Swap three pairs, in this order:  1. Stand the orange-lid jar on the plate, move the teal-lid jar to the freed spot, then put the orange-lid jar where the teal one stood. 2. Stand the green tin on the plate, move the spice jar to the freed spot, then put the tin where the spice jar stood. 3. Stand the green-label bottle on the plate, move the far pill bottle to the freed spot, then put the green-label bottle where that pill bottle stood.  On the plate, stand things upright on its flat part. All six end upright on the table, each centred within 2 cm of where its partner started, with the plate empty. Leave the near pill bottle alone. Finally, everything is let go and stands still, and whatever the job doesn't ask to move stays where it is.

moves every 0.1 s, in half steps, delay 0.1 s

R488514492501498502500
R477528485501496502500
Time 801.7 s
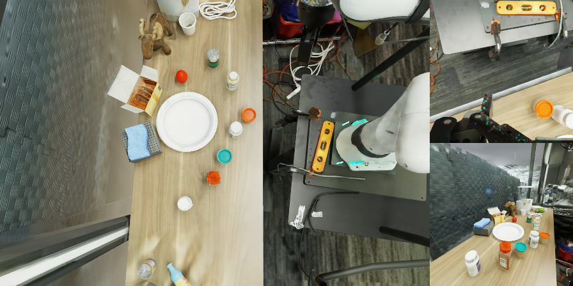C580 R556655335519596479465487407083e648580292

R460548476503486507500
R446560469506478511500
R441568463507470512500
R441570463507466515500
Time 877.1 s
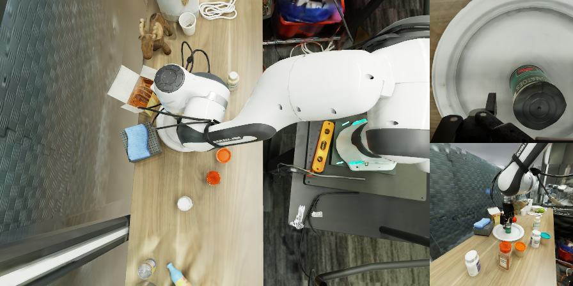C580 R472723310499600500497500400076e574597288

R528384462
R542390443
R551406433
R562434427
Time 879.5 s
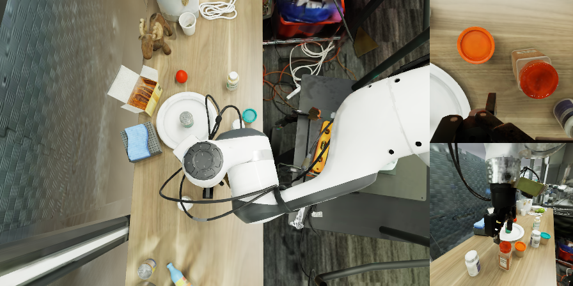C580 R495701262502600499498499400076e599583284

R518510488
R518510491
R515506496
R512504498
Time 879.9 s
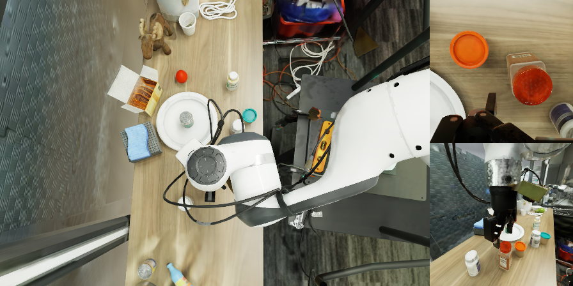C580 R496703260501600499498499400076e599583284

R511502501
R511500501
R511500501
R511500501
R510500500
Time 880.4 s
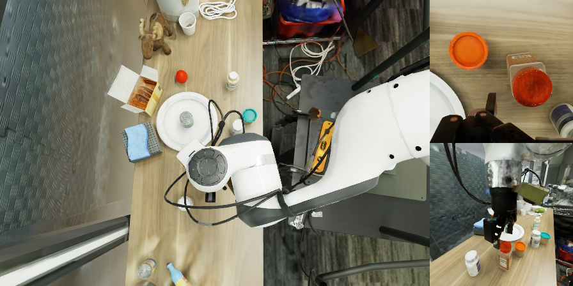C580 R496703260501600500498500400076e599583284

R510498500
R506496501
R504494502
R501496502
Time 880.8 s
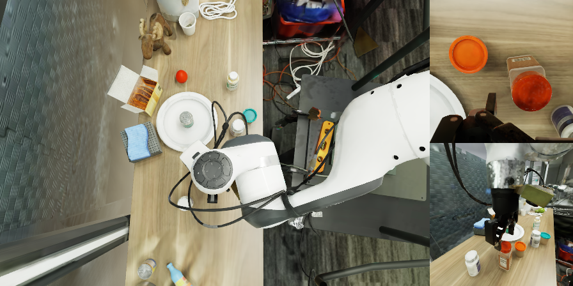C580 R497704260500600500497500400076e600582284

hold
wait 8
R497520500
R496538501
R494550499
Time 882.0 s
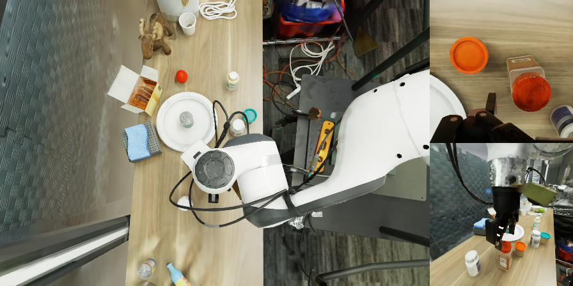C580 R498703260500600500497500400076e600582284

R494554499
R493540498
R495524497
R493512495
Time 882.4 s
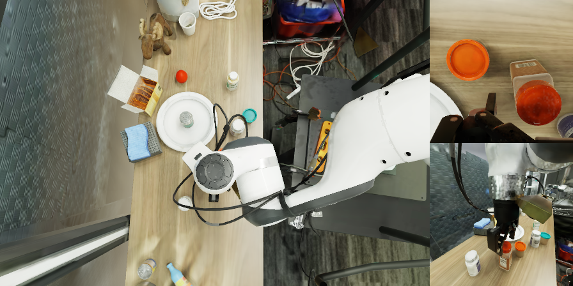C580 R498710260500600502497502400076e598583283

R495504494
R495504494
R495504494
R495504494496500501460
R496504495497500500460
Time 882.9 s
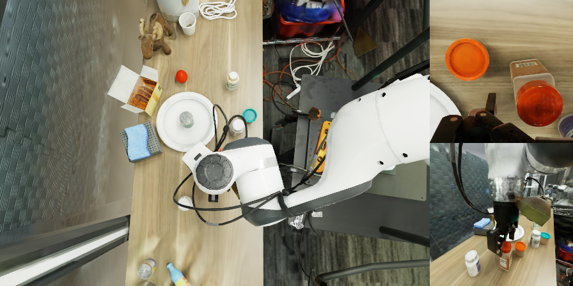C580 R497710260499600502497502400075e597584282

R497504497497498500460
R499504498497498500460
R499502498499498498460
R499500498500500500460
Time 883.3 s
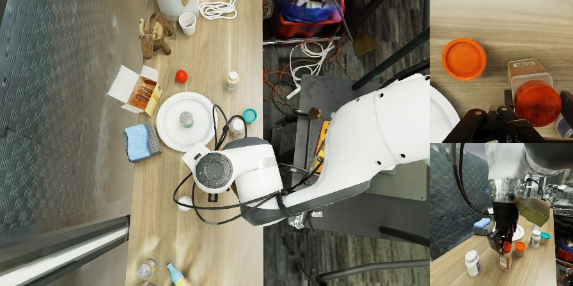C580 R497711260499600500497500400046e597584282

R500488500500500500460
R500476500500500500460
R500454500500500500460
R500432500
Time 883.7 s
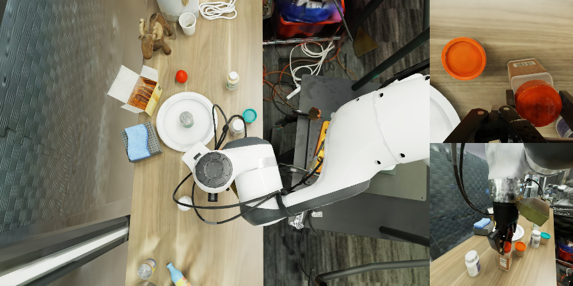C580 R497711260499600500497500400044e597584282

R503436500
R510446502
R512462506
R513476507
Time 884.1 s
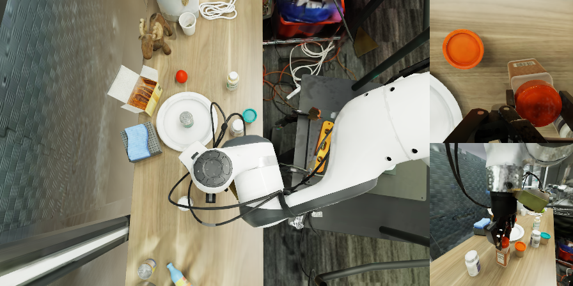C580 R495705259498600499497499400044e599583283

R513480507
R513482507
R511482507
R505484506
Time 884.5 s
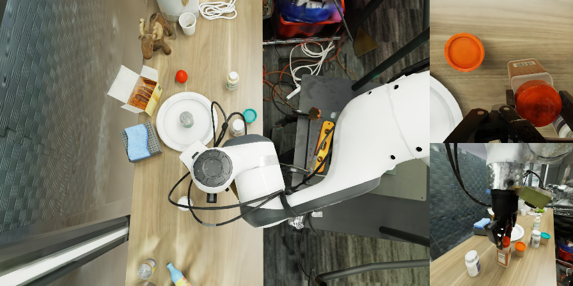C580 R496704259499600499497499400044e599583284

R502490506
R500496503
hold
R500504500
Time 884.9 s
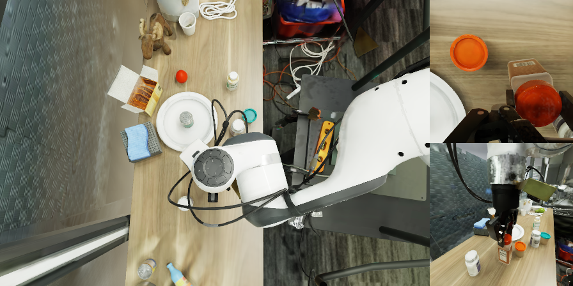C580 R497702260499600500498500400044e601582285

R499504498
R499504498
R499504498
R499504498
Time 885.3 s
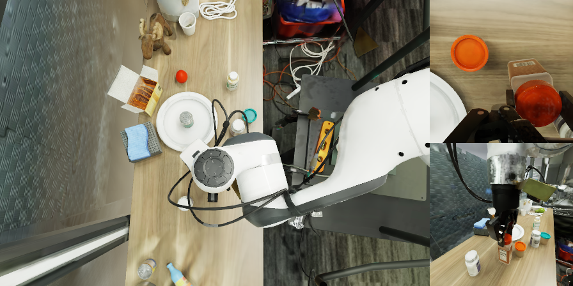C580 R497702260499600500497500400044e601582285

R499504498
R499504498
R500504500
R498482504
R498460507
R498430530
R499404552
R501404574
R504414584
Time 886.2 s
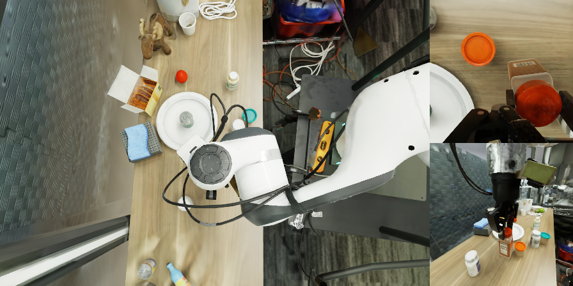C580 R497697262500600501497501400044e603581286

R505436589
R506452587
R505464589
R505468589497494500490
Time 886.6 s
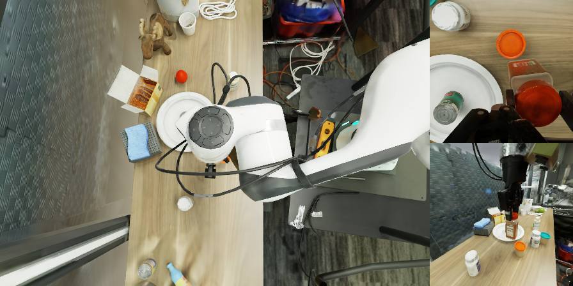C580 R496685276500600501495501400044e609579291

R503472590497494500490
R505474591498494501490
R502476591498494501490
R502480591498494501490
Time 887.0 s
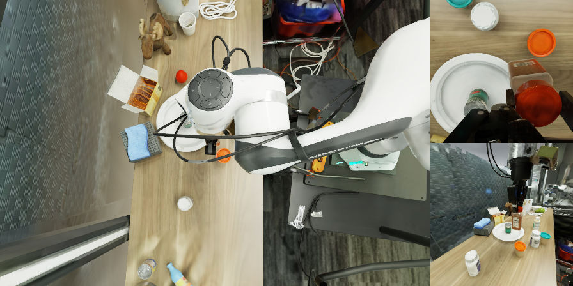C580 R496683290500600501495501400044e610579294

R502482591498494501490
R502484591498494501490
R502486591497494500490
R502486591497494500490
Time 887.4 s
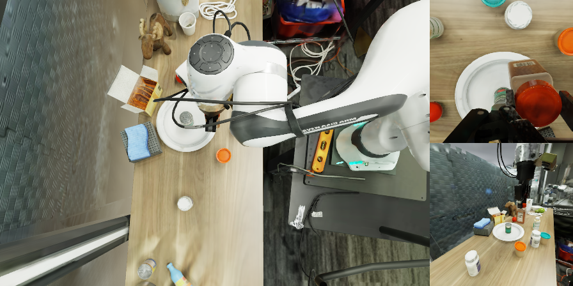C580 R496682303500600501494501400044e611579296

R499488591498494501490
R496492591498494501490
R493498590498494501490
R492502592497494500490
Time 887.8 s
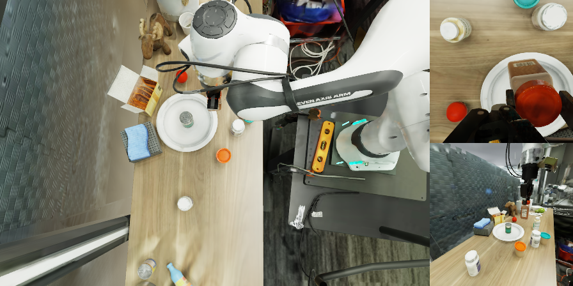C580 R497680318499600501495501400044e611579298

R487506593497494500490
R486508591
R484512588496496501490
R482514586496496501490
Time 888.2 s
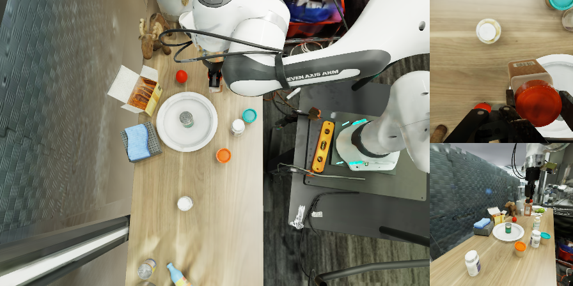C580 R498681333500600502495502400044e609580299

R482518586496496501490
R480522586496496501490
R480528586494496502490
R477532586495496504490
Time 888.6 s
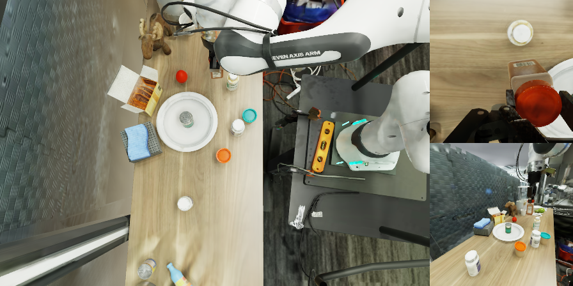C580 R499683345501600502495502400044e604581300

R477542586495496504490
R476548584497496505490
R473558578499496506490
R471566572499496506490
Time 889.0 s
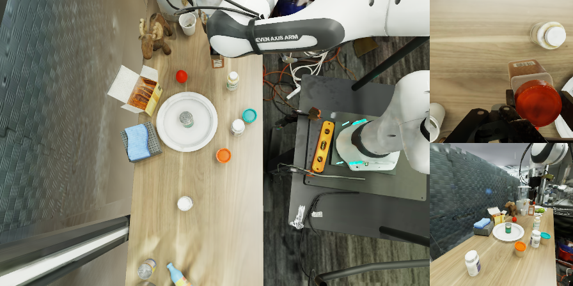C580 R499689356503600500495500400044e597583302

R472550551501496507490
R472552538501496507490
R473548530499496508490
R475548526499496508490
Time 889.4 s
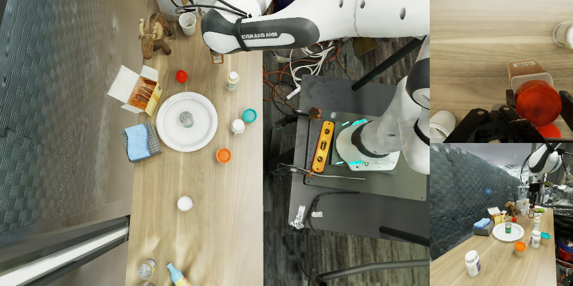C580 R499699365503600500496501400044e590587304

R476536522499496508490
R477532519499496508490
R476528512499496508490
R475524510499496508490
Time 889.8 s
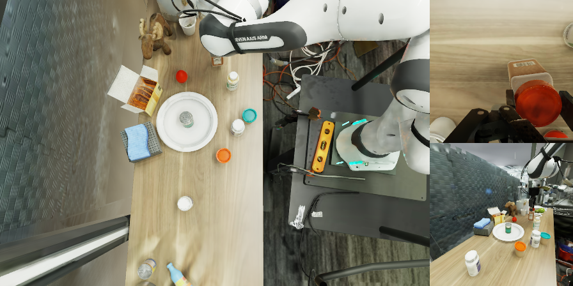C580 R499705367504600500496501400044e586589304

R476522509499496508490
R478522510499498508490
R478520510499498511490
R479520512499498511490
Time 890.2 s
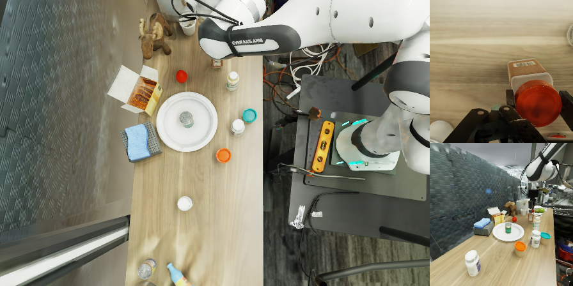C580 R498708367504600500496501400044e584591304

R480518511499496508490
R483514508499496508490
R482508507499498508490
R481504508500498510490
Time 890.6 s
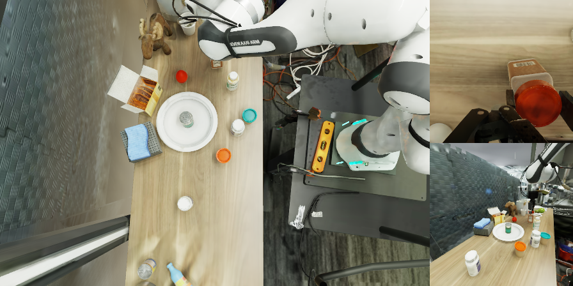C580 R498710367504600500496500400044e583591305

R481502508499498511490
R482502507498498510490
R484504505499498508490
R487504506499498506532
